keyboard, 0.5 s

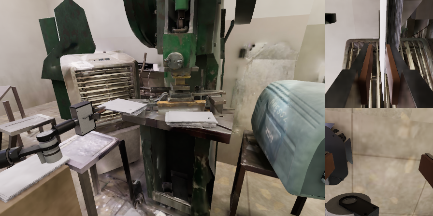R 543 203 -1, 1 100 -1, 94 -1 -33, 74. L -318 295 773, 42 -2 91, 0 100 2, 11. Base. Head 19 20. Camera 358, 0 35 94, 100 0 0

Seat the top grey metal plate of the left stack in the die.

L> f8 i2 l1
